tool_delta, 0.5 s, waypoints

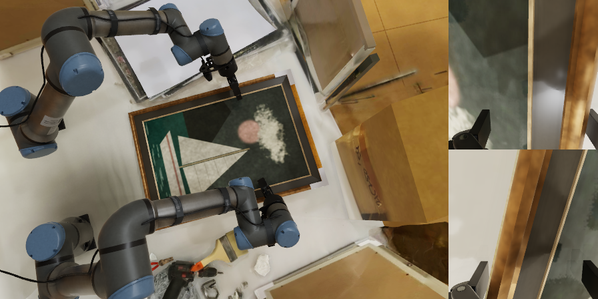R 163 1280 95, -10 84 53, -48 -50 72, 86. L 55 1277 482, 33 82 -46, -20 54 82, 86. Camera 1315, 0 98 19, 100 0 0

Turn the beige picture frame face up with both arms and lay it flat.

R497499502503502507499 L501502505496501500499
